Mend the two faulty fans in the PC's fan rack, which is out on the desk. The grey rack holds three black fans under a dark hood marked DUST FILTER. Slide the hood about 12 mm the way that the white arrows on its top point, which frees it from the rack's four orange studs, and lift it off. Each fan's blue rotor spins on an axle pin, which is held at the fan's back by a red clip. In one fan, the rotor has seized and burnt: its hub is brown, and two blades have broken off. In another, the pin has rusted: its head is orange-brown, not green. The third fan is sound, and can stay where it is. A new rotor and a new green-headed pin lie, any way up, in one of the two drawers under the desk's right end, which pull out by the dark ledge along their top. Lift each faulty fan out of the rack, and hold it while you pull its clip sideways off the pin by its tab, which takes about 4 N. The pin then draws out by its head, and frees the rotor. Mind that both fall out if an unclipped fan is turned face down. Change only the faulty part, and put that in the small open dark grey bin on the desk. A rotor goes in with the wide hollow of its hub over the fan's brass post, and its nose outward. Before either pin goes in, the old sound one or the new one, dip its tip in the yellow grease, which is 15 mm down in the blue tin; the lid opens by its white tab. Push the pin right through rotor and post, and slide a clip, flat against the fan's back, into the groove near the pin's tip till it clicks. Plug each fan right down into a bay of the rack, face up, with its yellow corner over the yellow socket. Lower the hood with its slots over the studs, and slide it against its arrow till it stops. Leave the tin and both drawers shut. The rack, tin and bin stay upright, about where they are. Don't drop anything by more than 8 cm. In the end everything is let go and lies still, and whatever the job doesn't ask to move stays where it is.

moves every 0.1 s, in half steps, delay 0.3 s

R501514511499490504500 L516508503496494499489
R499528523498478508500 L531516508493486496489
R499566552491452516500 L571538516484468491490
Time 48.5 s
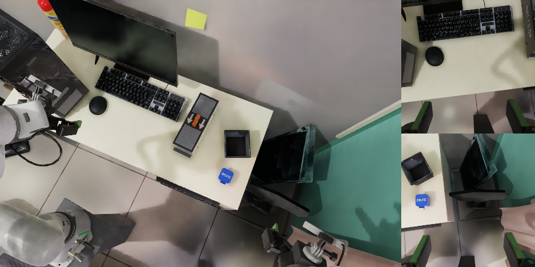C573 R560690237524586546588501452085e476651110 L400693321520588543588503453085e345649182

R496596580485430522500 L607556527478454489500
R492624606473418525500 L632572539473444487500
R493638624462416522500 L647580548469438486500
R494646628448424507500 L650580555467436486500
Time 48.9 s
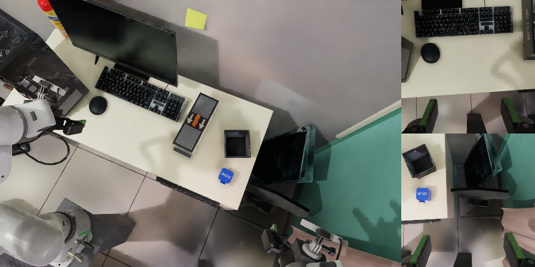C573 R560697239513588545595502468085e485646113 L407696321519590540593497464074e349645186

R496650629437430493500 L651576559465434485500
R487654622432440470500 L653574560467434486500
R482658612430446455500 L655574561469434486500
R474648597440452437500 L656574557471432487500
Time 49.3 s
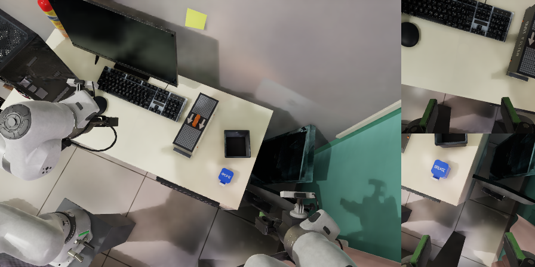C573 R556719253492596526600507507085e505632132 L427709324513594532599488496074e361633201

R463638585451460428500 L659574555473432487500
R455616570471466426500 L659574555473432492500
R449596557486468429500 L656574559476432497500
R447574544506468435500 L658574559475432499500
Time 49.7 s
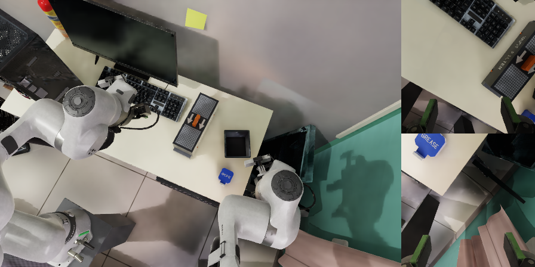C573 R552743266516598493593487534085e510624166 L449721330509597521593484532074e375625224

R446560533516466442500 L658576557475432501500
R443550520527464452500 L650574555475434501500
R442542511533462460500 L645572551477438501500
R442534503539460468500 L629570544479446502500
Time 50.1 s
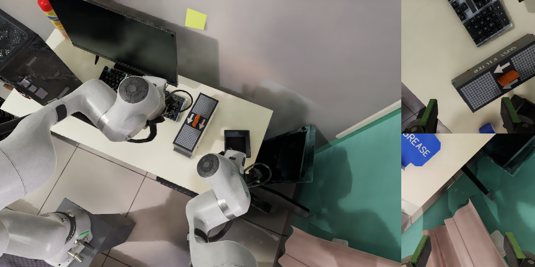C573 R544757274553585495574457551085e507626184 L471733335504599513576488564074e385627250

R442526499541458475500 L611566541484452505500
R440520496545456483500 L579560535490466505500
R441516494546456487500 L554554529494476506500
R442510492549452492500 L529540522498486506500
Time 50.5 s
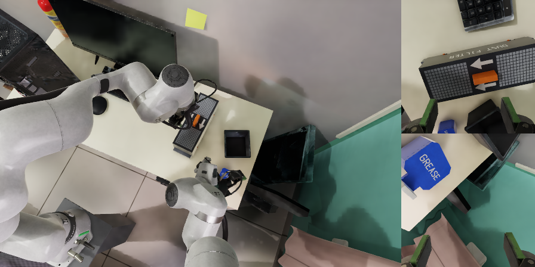C573 R537763276567572519554436555085e505627188 L488742339503600503557496582074e393635272

R442506490550450493500 L511526518501492504500
R448510492547454496500 L504508514503494505500
R452518493545458497500 L500498513505496504500
R466534502532470499500 L501492511505496504500
